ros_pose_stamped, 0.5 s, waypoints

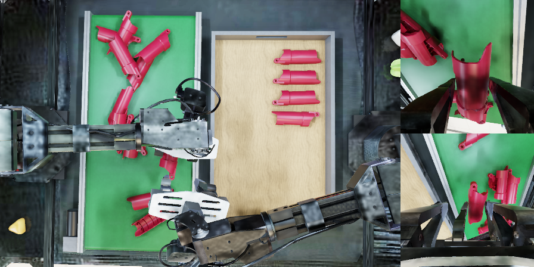R -75 55 185, 31 25 -92, 15 94 31, 58. L -7 85 131, -11 31 -95, -18 -94 -28, 36. Camera 10 -1 885, 3 3 -100, 2 -100 -3
right_pose: {position: {x: -0.0749, y: 0.0550, z: 0.1847}, orientation: {x: 0.096, y: 0.974, z: 0.143, w: 0.147}}
right_gripper: {position: 0.0581}
left_pose: {position: {x: -0.0070, y: 0.0849, z: 0.1306}, orientation: {x: -0.983, y: 0.082, z: 0.069, w: 0.150}}
left_gripper: {position: 0.0361}

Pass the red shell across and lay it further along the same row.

right_pose: {position: {x: -0.0508, y: 0.0589, z: 0.1829}, orientation: {x: 0.092, y: 0.973, z: 0.151, w: 0.147}}
right_gripper: {position: 0.0589}
left_pose: {position: {x: -0.0024, y: 0.0704, z: 0.1340}, orientation: {x: -0.982, y: 0.060, z: 0.081, w: 0.158}}
left_gripper: {position: 0.0000}
